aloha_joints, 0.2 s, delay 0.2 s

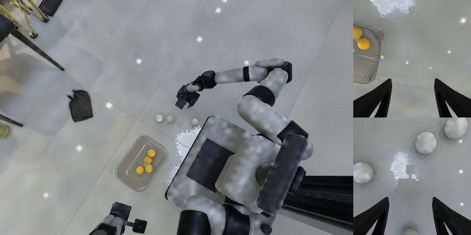R joints 4 70 -23 -120 -8 16 -54, 347 -220 109, 4 39 -92, 100 -4 2, 53. L joints -6 112 -13 -127 -41 -49 -36, 300 367 279, 0 1 -100, -26 96 1, 53. Camera 193 118 1239, 13 -21 -97, -86 -51 0
[-0.102, 1.959, -0.232, -2.217, -0.718, -0.857, -0.635, 0.59, 0.063, 1.220, -0.403, -2.094, -0.145, 0.287, -0.946, 0.58]

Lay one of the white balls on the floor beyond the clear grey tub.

[-0.102, 1.959, -0.232, -2.217, -0.718, -0.857, -0.635, 0.59, 0.128, 1.290, -0.280, -1.770, -0.055, -0.116, -0.933, 0.59]
